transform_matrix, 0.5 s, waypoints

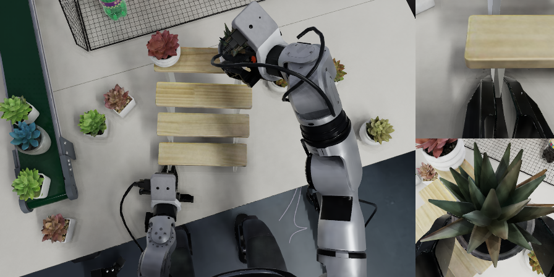R 425 -60 245, 55 49 -68, 64 -77 -3, 60. L 280 97 10, 89 -15 -43, -17 -99 -1, 8. Camera 144 29 825, 23 -3 -97, -14 -99 0
right matrix: 0.539 0.642 0.545 0.425 0.419 -0.766 0.488 -0.060 0.731 -0.035 -0.682 0.245; gripper: 0.060
left matrix: 0.419 -0.172 0.891 0.280 -0.080 -0.985 -0.152 0.097 0.904 -0.007 -0.427 0.010; gripper: 0.008

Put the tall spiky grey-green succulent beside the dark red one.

right matrix: 0.521 0.629 0.576 0.432 0.410 -0.777 0.478 -0.026 0.749 -0.013 -0.663 0.254; gripper: 0.019
left matrix: 0.419 -0.173 0.891 0.280 -0.082 -0.985 -0.153 0.096 0.904 -0.009 -0.427 0.010; gripper: 0.000
